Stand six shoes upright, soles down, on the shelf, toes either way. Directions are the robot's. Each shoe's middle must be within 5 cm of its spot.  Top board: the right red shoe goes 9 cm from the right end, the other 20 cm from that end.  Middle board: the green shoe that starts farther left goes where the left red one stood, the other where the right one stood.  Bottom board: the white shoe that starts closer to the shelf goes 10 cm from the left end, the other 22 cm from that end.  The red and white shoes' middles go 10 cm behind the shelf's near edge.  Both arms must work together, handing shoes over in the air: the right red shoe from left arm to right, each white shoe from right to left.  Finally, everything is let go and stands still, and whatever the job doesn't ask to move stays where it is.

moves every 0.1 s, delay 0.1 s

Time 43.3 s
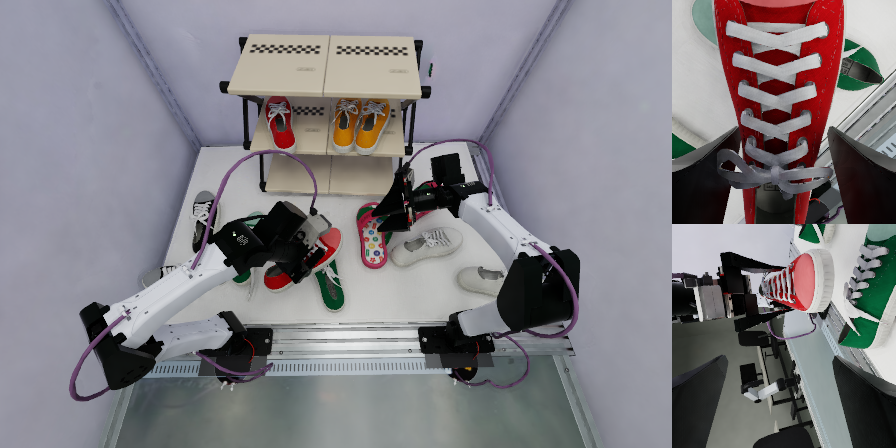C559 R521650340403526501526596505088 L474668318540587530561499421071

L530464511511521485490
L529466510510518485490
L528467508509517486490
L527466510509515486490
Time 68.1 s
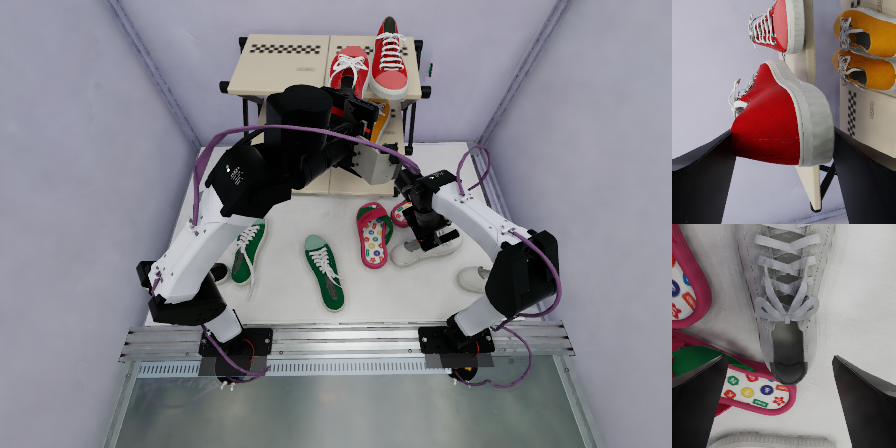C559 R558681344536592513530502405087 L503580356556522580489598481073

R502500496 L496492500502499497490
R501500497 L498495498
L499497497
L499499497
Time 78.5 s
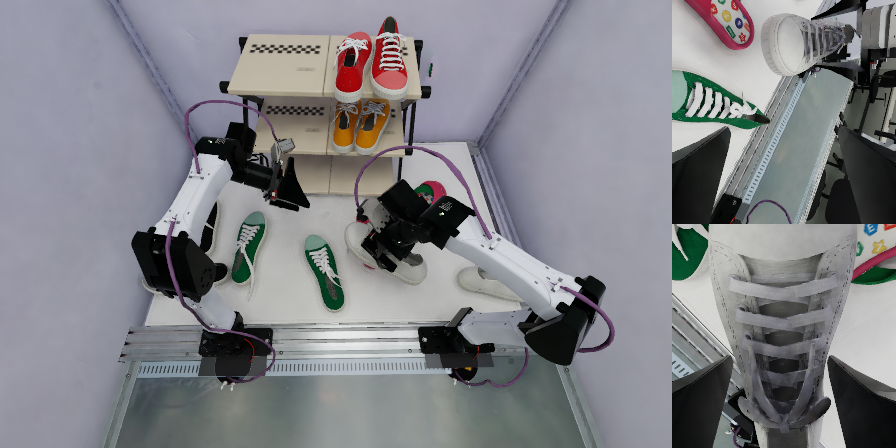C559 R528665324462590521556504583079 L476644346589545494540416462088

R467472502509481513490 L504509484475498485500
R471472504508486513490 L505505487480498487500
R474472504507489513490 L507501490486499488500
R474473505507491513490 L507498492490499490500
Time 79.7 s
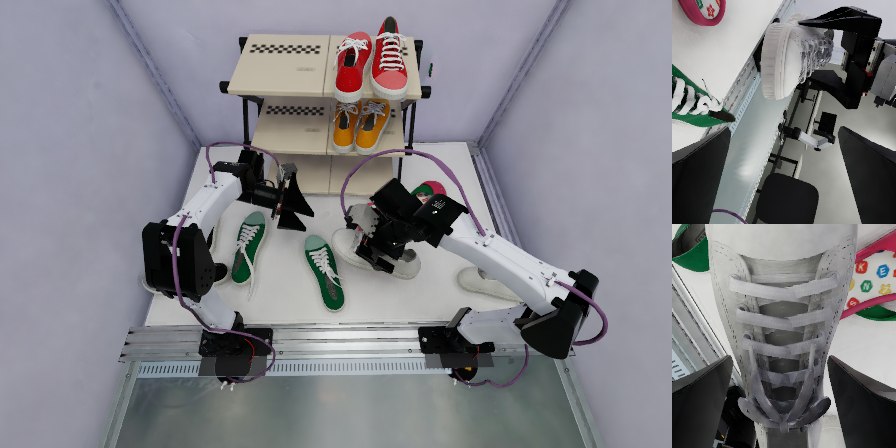C559 R523664323458589515539503592079 L479653342594533488532406492088

R480475503505496512490 L502486490500502493500
R481477503505496511490 L503486490500502493500
R486483503504497509490 L502488490500502494500
R492489502503499506490 L502491492500502495500
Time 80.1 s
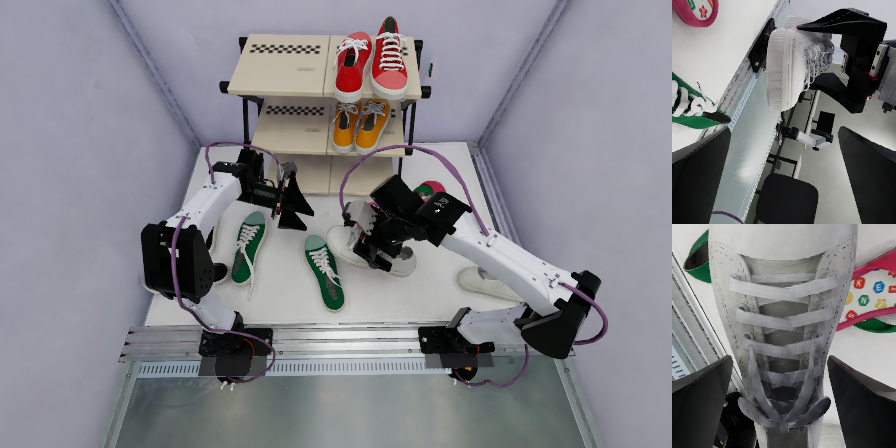C559 R519660324451586515535504593079 L480650341595529488528405491088

R497494502502500503490 L501496495499501497500
R500495501 L500500497
R501497500 L499502498
R501498500
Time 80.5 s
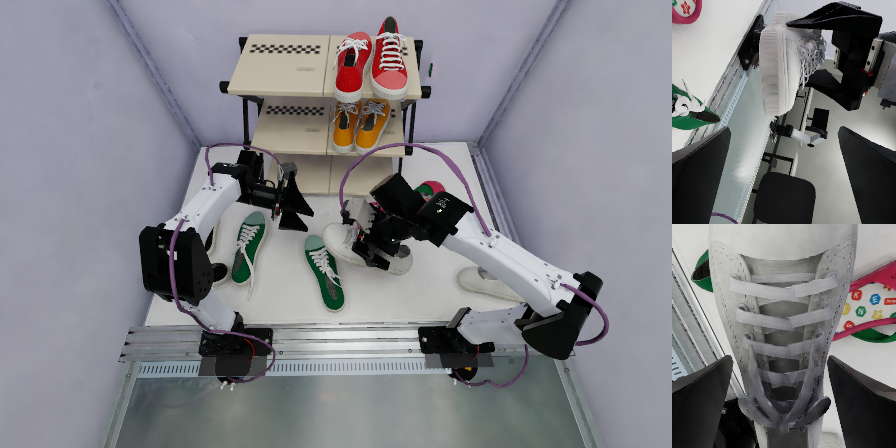C559 R518659324448584516535504594079 L480649340596526487525404492088

hold
hold
hold
hold
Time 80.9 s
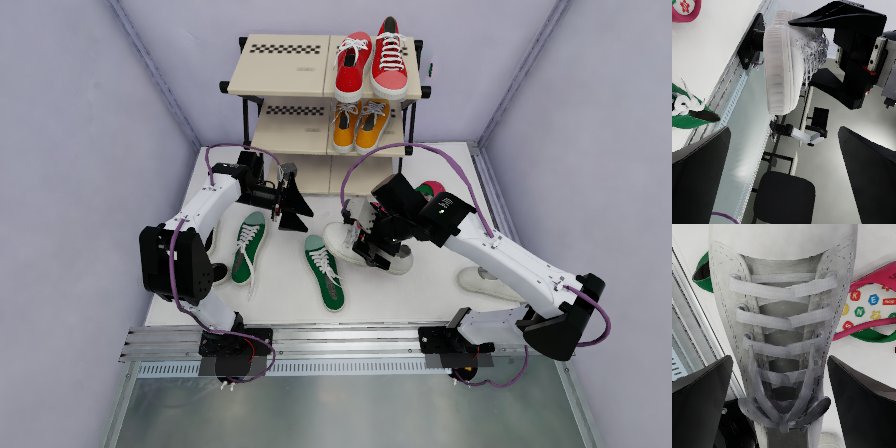C559 R518658324448584517535503594079 L480649339596526486525404492088

hold
L505502498501497504500
L511503495501495507500
L517504491501495507500
L520504494502495506500
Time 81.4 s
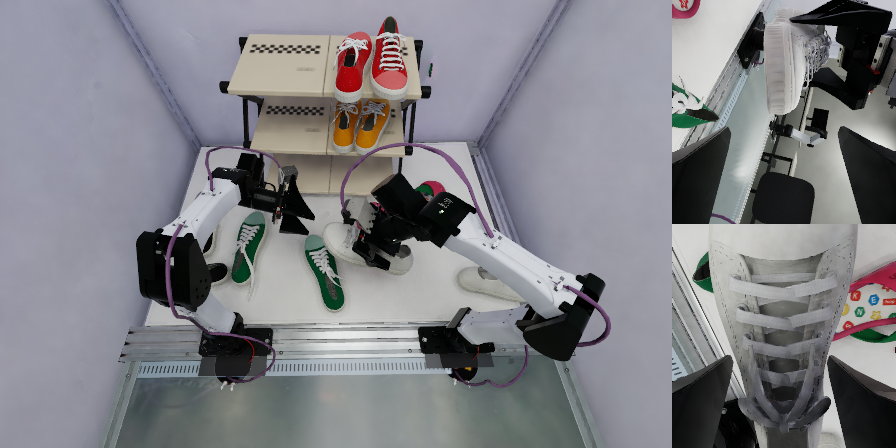C559 R518658324448584516535503594079 L482649335595528487527404492088

L516506502502495505500
L514509507501495505500
L513509509501495504500
L513509507501496504500
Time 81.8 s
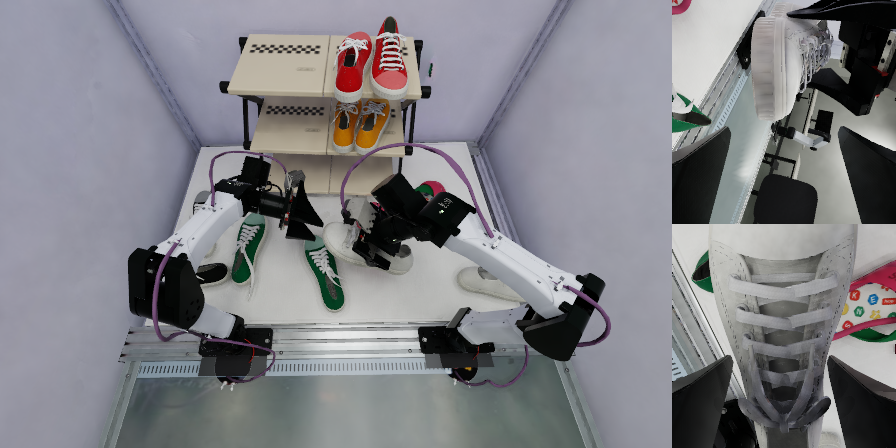C559 R518658324448584517535503594079 L486649333595529488528405491088

L509507507501496503500
L508505508502496503500
L507505507502496503500
L509506504501497503500
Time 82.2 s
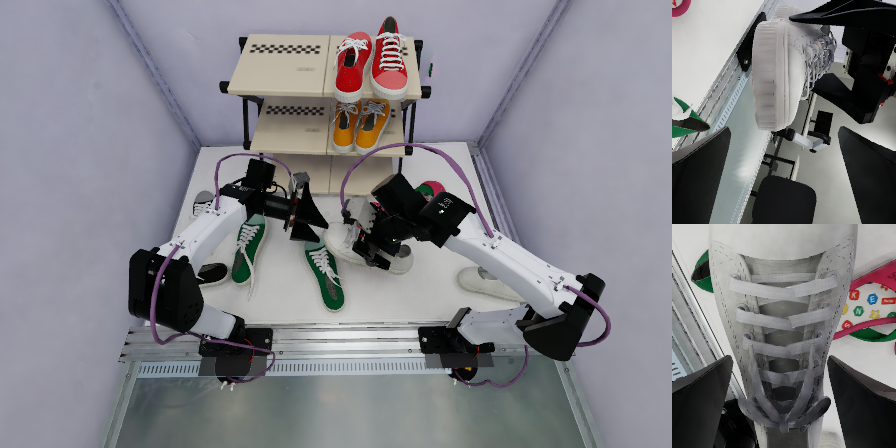C559 R518658324448584517535503594079 L489651332595530488529405492088

L509506503501497503500
L507506505501497503500
L505505507502496503500
L503504508502496503500
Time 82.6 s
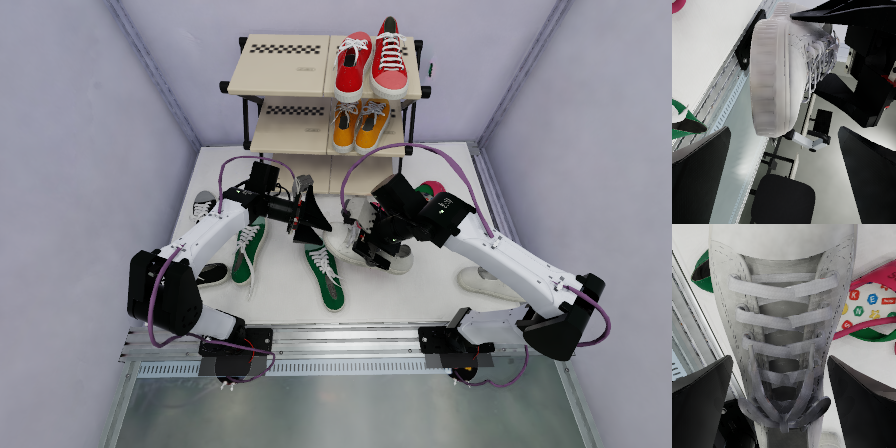C559 R518658324448584517535503594079 L491651331594530487529405492088

L502504508502496503460
L502504508502497503460
L502504508502497502460
L502504507501497502460
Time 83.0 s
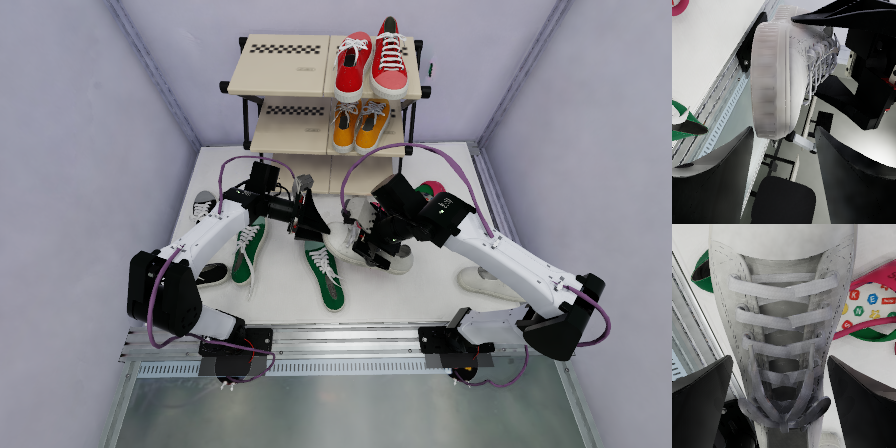C559 R518658324448584517535503594079 L491652331594531488530405492048

L502502505501498501460
L502499503501499500467
R499501498 L501499502500499500466
R499501498 L501499502500500500466
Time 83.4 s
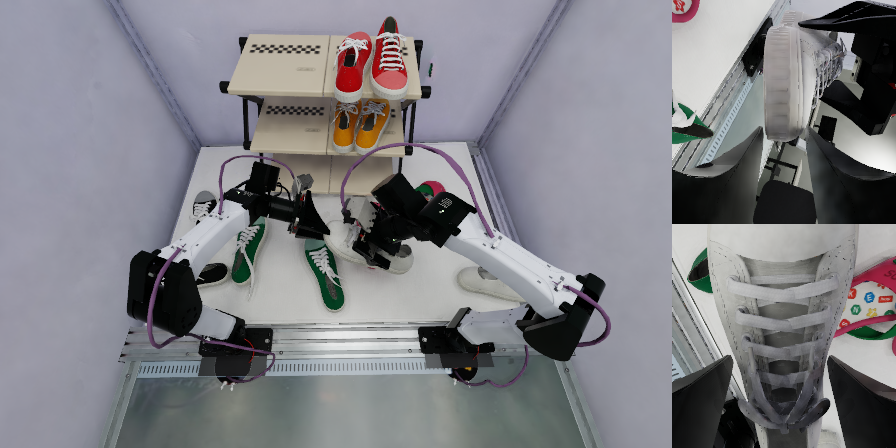C559 R518658325449584518536502593079 L491653332594533490532406491034

R498501498499499501514
R498501498499499501510
R498501498499499501509
R501502498 L500497500
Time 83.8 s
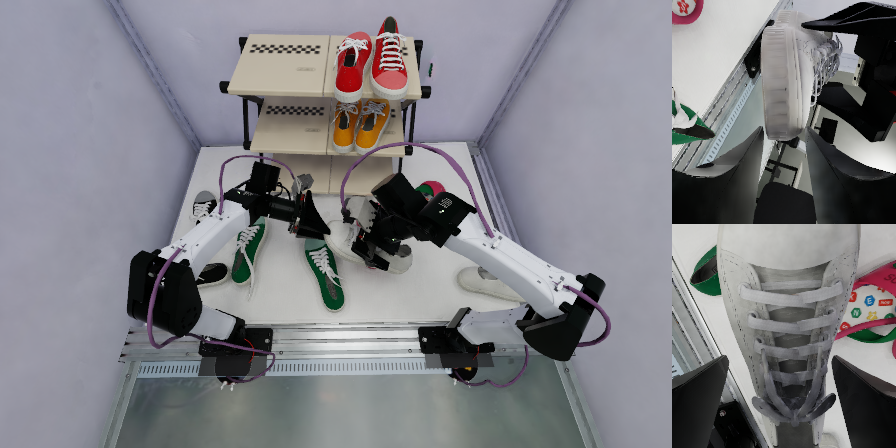C559 R517658325447583518535502594087 L491653333593535492534406492031

R504503498 L500494498500502497471
R505504499 L500493497500503496471
R505504499 L500493497500503496471
R505503499 L501493497500503496490
R505503499 L501493496500503496490
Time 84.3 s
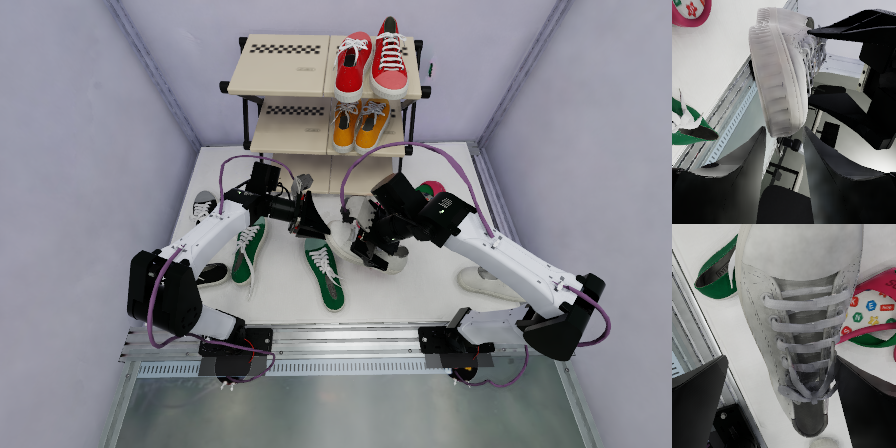C559 R516657325446582517535503594087 L491654333593536492535407492029

R505503499 L501494497500502497490
R505503499 L500495498
R504503499 L500497499
R503502500 L500498500
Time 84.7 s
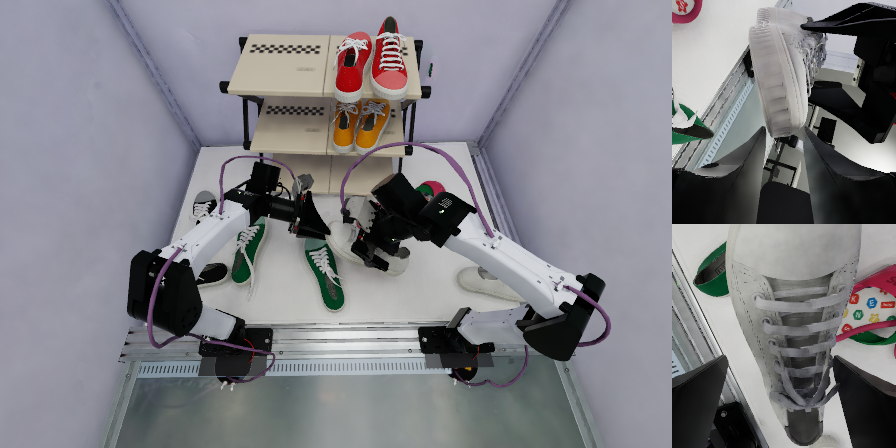C559 R517658324447583517535503594087 L491653332594533490533406492029

R502502500
hold
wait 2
R510492493498499498500
R520483486496498495500
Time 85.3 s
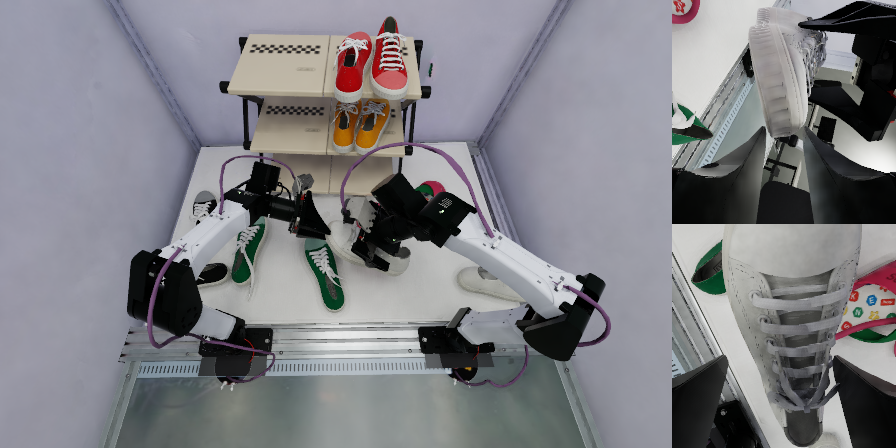C559 R518658324448584517535503594087 L492653332594533490532406492029

R520482486496498496500
R520470488497499498500
R522465490
R517470492
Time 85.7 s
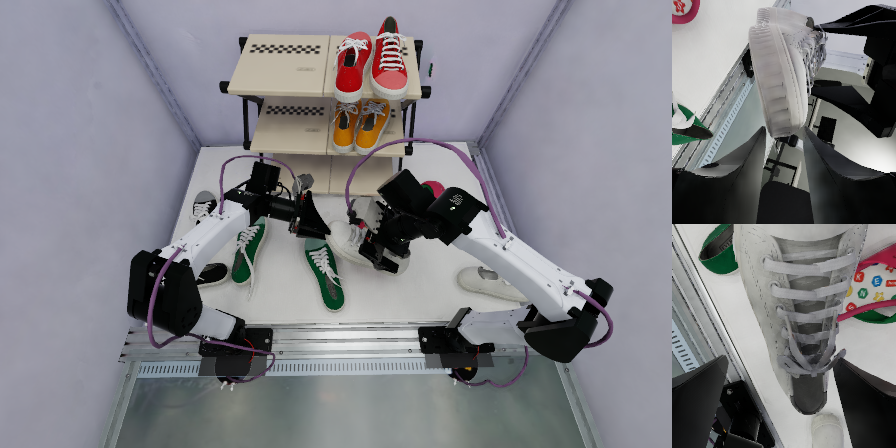C559 R524652321452586515536504593087 L492653332594533490532406492029

R515465496500502502500 L500499502
R513464499502505504500 L500499503500498500490
R510467502502506504500 L500499504
R515475502502513505500 L498499503500495500490
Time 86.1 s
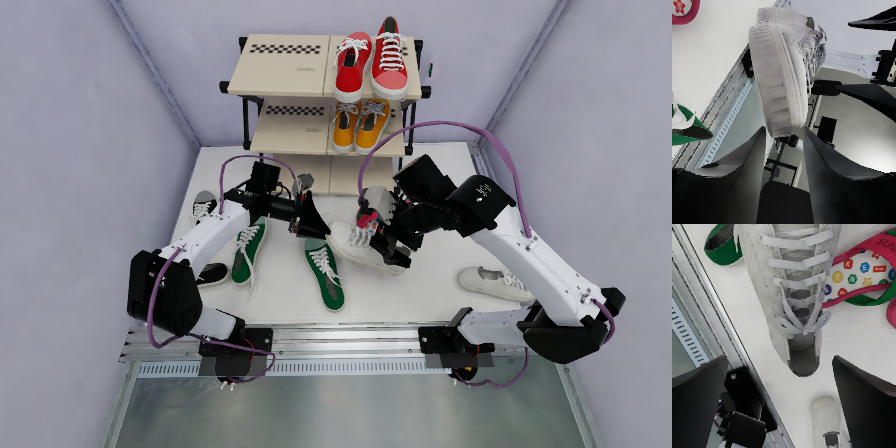C559 R528641321450584519539502592087 L492652333594533491532406492029

R522486500500519503500 L496500502500493501490
R528494500499526503500 L493500503500490501490
R530500500499530502500 L491503505499487502490
R529509501497531501500 L488506508498483503490
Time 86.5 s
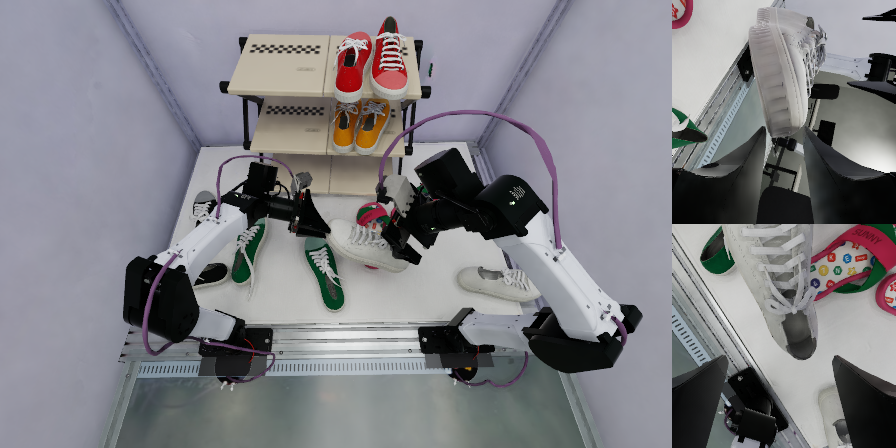C559 R535637320451582530555503584087 L491650332595530494530405491029

R527512504497532500500 L485510511498479504490
R526513507497532501500 L483511512498477504490
R525513508498532501500 L482510513499475504490
R524512508499532502500 L482509515500474504490
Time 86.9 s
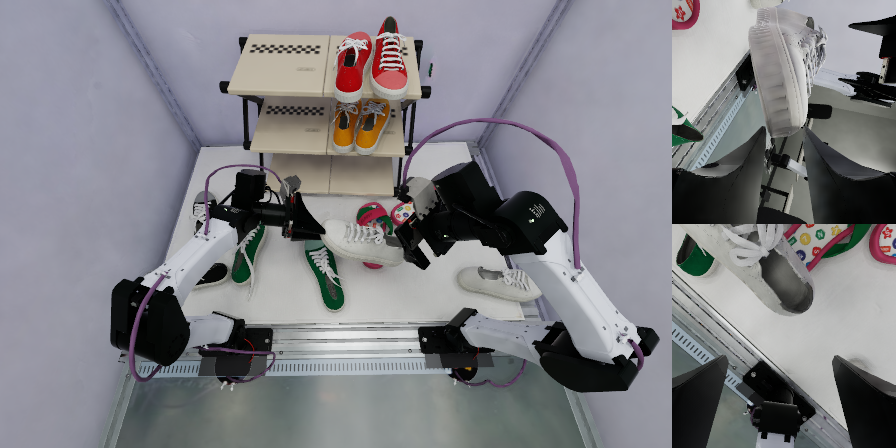C559 R544641319462584539576505565087 L487650331595530507531405498029

R523511509499532502500 L482510516500474504490
R523511510500532502500 L482511517500473504490
R523512510500532501500 L481512519499472504490
R523513510500532501500 L481512520499472503490
